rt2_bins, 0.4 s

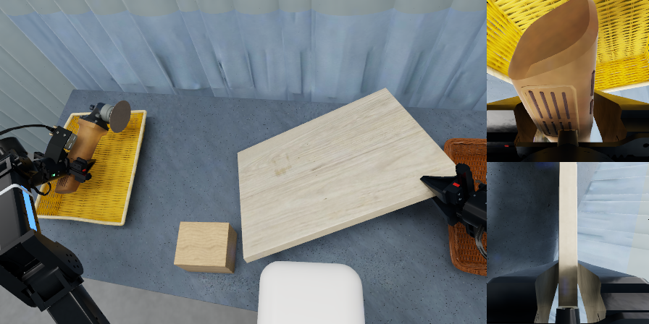R 396 -232 246, 66 56 -50, 38 33 86, 17. L 520 561 134, 62 -19 -76, 37 93 7, 47. Camera 139 -18 881, 43 18 -88, 6 -98 -17

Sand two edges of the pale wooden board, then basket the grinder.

0 125 128 127 131 134 124 255 126 132 115 127 134 136 251
